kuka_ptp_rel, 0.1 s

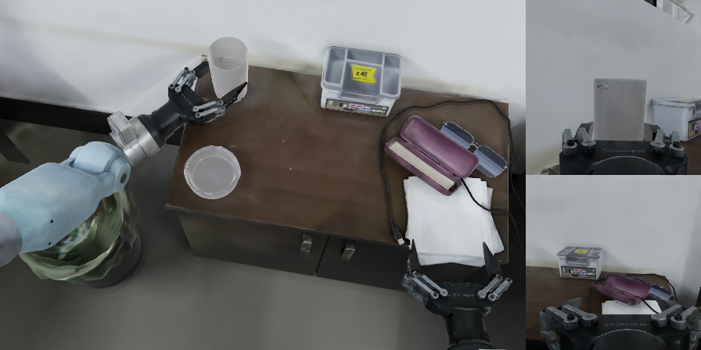R joints -98 78 33 127 9 -14 -3, 413 -216 556, 95 13 -29, 15 -99 2, 104. L joints 12 -53 55 -46 -80 -45 29, 682 179 500, 77 -64 6, -64 -77 -1, 69. Camera 114 11 1384, 39 7 -92, 19 -98 0

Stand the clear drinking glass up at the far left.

R: GRIP(102.8)
L: PTP_REL {A1 0.03, A2 -0.04, A3 -0.04, A4 0.06, A5 0.00, A6 -0.09, A7 0.07}
L: GRIP(53.7)
